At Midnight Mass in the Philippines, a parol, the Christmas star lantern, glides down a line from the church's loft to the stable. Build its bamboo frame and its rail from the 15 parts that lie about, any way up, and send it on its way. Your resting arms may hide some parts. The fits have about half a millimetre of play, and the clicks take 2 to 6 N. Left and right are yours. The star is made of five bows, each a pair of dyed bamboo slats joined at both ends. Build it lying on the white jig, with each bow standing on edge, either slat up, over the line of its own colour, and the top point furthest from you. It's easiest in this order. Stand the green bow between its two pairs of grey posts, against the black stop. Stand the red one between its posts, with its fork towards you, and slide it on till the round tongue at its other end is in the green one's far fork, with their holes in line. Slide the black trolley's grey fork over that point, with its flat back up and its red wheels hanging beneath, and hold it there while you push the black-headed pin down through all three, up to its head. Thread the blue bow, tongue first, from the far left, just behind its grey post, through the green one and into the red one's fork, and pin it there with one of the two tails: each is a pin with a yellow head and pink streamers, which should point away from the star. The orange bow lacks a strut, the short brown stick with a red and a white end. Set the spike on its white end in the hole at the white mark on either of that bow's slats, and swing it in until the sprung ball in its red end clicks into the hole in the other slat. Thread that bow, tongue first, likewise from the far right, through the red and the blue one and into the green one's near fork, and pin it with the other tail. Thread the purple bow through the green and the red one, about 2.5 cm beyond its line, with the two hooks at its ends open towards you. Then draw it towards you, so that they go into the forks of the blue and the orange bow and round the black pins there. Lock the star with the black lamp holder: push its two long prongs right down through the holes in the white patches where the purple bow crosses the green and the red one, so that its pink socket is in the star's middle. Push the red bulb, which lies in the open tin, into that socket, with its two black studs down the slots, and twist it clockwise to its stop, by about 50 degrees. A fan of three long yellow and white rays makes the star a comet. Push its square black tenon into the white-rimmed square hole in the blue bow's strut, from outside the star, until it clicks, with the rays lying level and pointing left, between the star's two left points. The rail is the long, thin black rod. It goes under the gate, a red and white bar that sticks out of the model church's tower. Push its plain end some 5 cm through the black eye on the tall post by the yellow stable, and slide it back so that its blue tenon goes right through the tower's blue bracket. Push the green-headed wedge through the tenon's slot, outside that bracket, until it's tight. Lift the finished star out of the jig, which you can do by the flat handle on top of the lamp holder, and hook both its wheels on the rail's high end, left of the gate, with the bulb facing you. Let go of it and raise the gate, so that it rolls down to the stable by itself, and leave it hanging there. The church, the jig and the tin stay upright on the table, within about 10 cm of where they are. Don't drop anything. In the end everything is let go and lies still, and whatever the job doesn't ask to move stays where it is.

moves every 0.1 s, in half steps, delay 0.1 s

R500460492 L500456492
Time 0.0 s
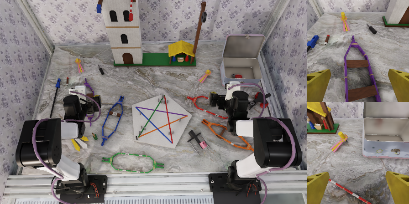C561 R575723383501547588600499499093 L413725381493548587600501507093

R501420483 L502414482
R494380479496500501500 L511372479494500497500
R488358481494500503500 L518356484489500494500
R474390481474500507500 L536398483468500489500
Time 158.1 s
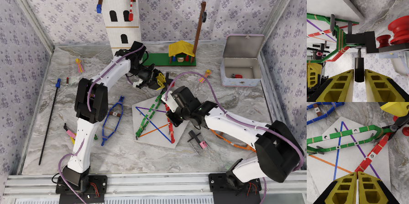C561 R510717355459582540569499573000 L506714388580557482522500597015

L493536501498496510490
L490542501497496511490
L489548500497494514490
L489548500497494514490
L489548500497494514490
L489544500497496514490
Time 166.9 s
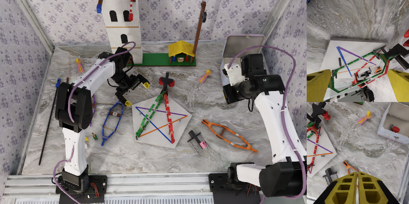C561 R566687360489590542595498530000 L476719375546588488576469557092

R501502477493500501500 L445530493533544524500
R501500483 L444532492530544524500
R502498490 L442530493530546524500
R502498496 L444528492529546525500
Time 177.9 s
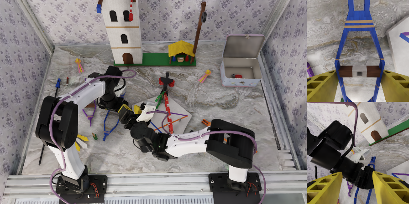C561 R470696352460513591571567521049 L451728364507600505595494470063

R499564414497506535500 L570404514516506461490
R508560414494506538500 L574398516517508460490
R516552423494508538500 L574400513517508460490
R520536451495508529500 L576394512517508457490
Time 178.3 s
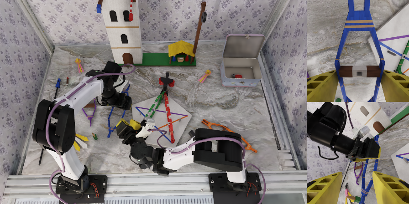C561 R466703338456508590559578522049 L458720367521597510593484468063

R522528477496510520500 L576392509519510458490
R523522495497510508500 L572392507519510458490
R521526497497508503500 L558410504516508467490
R519532497497506497500 L552414504513506469490
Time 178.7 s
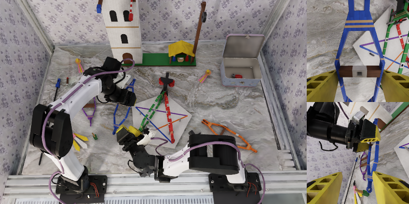C561 R466702334456504590551584521049 L464712367533594513589474463063

R519534497499506496500 L549418506514506471490
R516532499497506494500 L549416506514506471490
R510522499499504496500 L547416503515506472490
R504508499 L544418506515506472490
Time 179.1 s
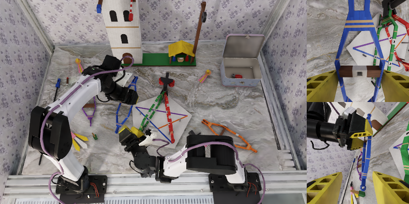C561 R469706335459505591552583519049 L467709367538591514587469461063

R500504497 L541420506515506475490
R500504497 L542420507515504475490
R499502496 L541420506515504475490
R499502496 L541420506515504475490
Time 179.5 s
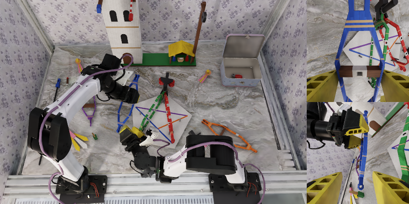C561 R469706335460505591553583518049 L469707367542590514585467460063

L536424507514504477490
L534428507514504479490
L531434507514502479490
L529438505512502481490
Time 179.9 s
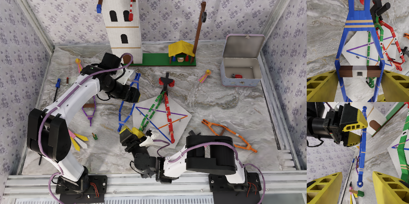C561 R469706335459505591552583519049 L470705367544589515584465459063

L528438504512502481490
L527438505513502482490
L525444507512502484490
L518460508509502489490
